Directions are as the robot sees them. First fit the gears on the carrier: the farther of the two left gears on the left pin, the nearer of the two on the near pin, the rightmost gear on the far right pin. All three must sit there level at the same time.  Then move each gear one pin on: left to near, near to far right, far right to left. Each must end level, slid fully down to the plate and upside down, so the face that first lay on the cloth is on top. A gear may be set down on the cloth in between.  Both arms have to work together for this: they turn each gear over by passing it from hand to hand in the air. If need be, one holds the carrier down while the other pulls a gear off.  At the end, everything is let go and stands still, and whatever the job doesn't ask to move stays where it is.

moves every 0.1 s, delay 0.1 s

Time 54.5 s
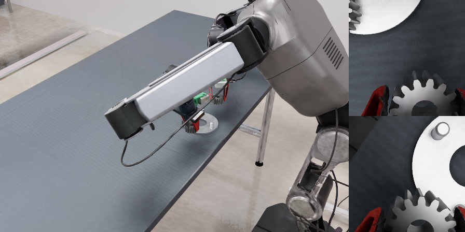C535 R543699565502594465400500494042 L521703523523595522570500428042

R515490560 L537508535502504498490
R514491557 L528507530502503499490
R510492542 L518505521
R507493530 L514503515
R503494513 L508501509
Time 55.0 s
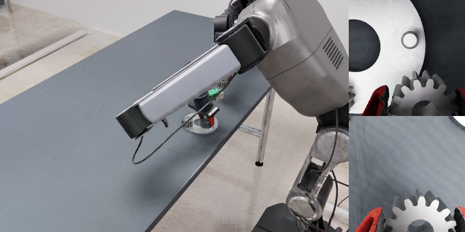C535 R549697587502594466400500496042 L531706535524594523568500426042

R500496504 L504500505
R498496500 L502500502
R498496499
R498496499
R498496499
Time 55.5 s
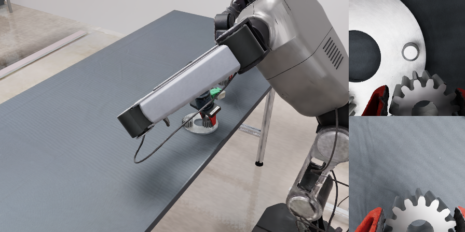C535 R549696589502594466400500496042 L532707536524594523567500426042

R499497499
R500499499
hold
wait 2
L505500507
L510500515
